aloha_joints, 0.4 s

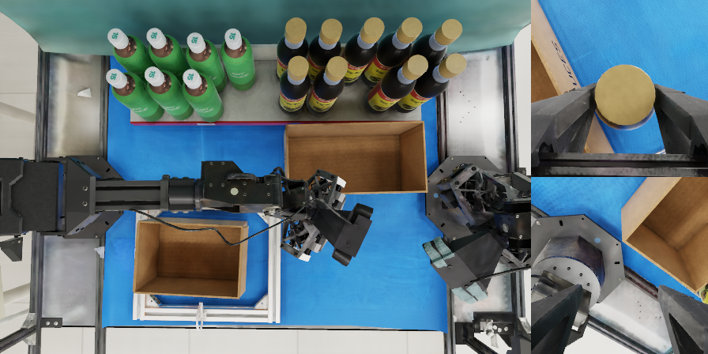R joints 8 -33 18 0 105 -33, -20 -295 320, 0 1 -100, 77 64 1, 54. L joints 0 21 -16 -20 52 35, -48 -108 223, -26 -54 -80, -90 44 0, 36. Camera 3 2 870, 6 2 -100, 0 -100 -2
[0.006, 0.374, -0.271, -0.351, 0.905, 0.604, 0.60, 0.133, -0.583, 0.317, 0.004, 1.825, -0.570, 0.89]

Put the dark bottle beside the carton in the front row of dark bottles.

[0.005, 0.380, -0.263, -0.352, 0.901, 0.609, 0.89, 0.133, -0.583, 0.317, 0.004, 1.825, -0.570, 0.89]
